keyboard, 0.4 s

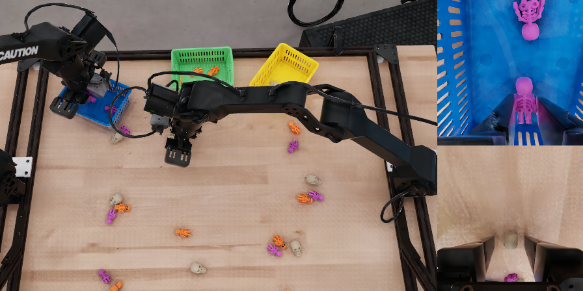R -113 992 401, -32 94 5, -16 0 -99, 39. L -339 977 507, -1 100 0, -38 0 -93, 12. Camera 1006, -1 93 36, 100 1 0

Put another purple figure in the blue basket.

R> a1 f5 L> x12
